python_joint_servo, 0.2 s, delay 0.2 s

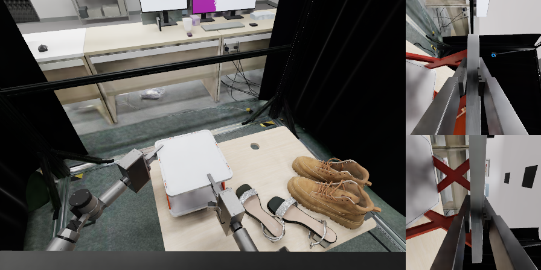R joints 83 -105 -102 -79 -50 -17 -58, 504 -26 181, 91 41 -1, 1 0 100, 11. L joints -84 -94 102 -93 -89 21 5, 642 169 181, 84 -54 -2, 1 -1 100, 11. Torso joints 533. Base. Camera 142 2 779, 69 0 -72, 0 -100 1
right.servo_j([1.448, -1.827, -1.789, -1.372, -0.865, -0.290, -1.007])
right.gripper.move(0.011)
left.servo_j([-1.463, -1.642, 1.772, -1.616, -1.553, 0.373, 0.092])
left.gripper.move(0.011)
torso.move(0.533)
base.move(0.000, 0.000, 0.000)

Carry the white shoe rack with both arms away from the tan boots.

right.servo_j([1.448, -1.858, -1.730, -1.305, -0.852, -0.369, -1.069])
right.gripper.move(0.000)
left.servo_j([-1.475, -1.683, 1.705, -1.552, -1.629, 0.440, 0.205])
left.gripper.move(0.000)
